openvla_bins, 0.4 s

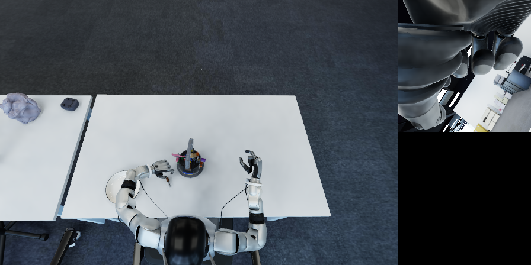R 201 105 912, -79 -60 9, 58 -79 -17, 30, tips -40 73 130, -38 116 129, -32 75 77, -47 78 73, -57 81 60. L -165 229 1075, 29 71 64, 83 -52 20, 24, tips 14 78 131, 11 116 130, 14 81 76, 29 84 75, 42 84 66. Camera 1121, 2 -48 -88

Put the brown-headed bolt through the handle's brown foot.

128 128 128 128 128 128 102 128 128 128 128 128 128 128 128 128 128 128 128 128 128 128 125 137 142 126 127 132 87 128 128 128 128 128 128 128 128 128 128 128 128 128 128 128
